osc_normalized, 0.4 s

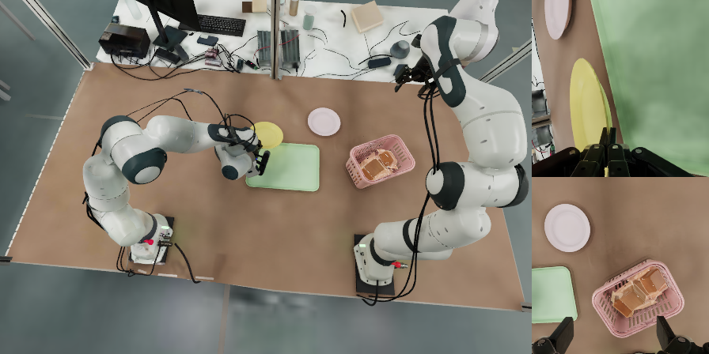R 546 -510 460, -10 6 -99, -6 -100 -5, 88. L 451 55 90, 69 -26 -67, -64 22 -74, 3. Camera -146 -16 1266, 35 2 -94, 8 -100 1

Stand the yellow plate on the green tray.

[0.000, 0.000, 0.000, 0.000, 0.000, 0.000, -1.00, -0.299, -0.064, -0.013, -0.003, -0.007, 0.091, 1.00]
